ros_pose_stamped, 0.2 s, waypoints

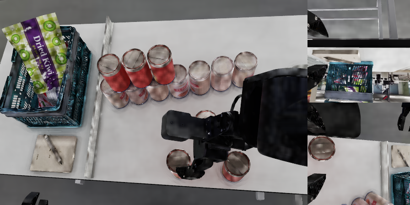R 296 -155 172, 2 52 -85, 100 -4 -1, 79. L 183 289 32, 95 -4 -31, 31 -2 95, 54. Camera 145 -206 866, 38 16 -91, 3 -99 -16
right_pose: {position: {x: 0.2963, y: -0.1551, z: 0.1724}, orientation: {x: -0.696, y: -0.664, z: -0.194, w: 0.191}}
right_gripper: {position: 0.0792}
left_pose: {position: {x: 0.1835, y: 0.2890, z: 0.0323}, orientation: {x: 0.585, y: 0.557, z: 0.409, w: 0.424}}
left_gripper: {position: 0.0539}

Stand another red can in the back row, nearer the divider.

right_pose: {position: {x: 0.3332, y: -0.1548, z: 0.2093}, orientation: {x: -0.696, y: -0.663, z: -0.199, w: 0.189}}
right_gripper: {position: 0.0800}
left_pose: {position: {x: 0.1832, y: 0.2891, z: 0.0321}, orientation: {x: 0.585, y: 0.557, z: 0.410, w: 0.424}}
left_gripper: {position: 0.0548}
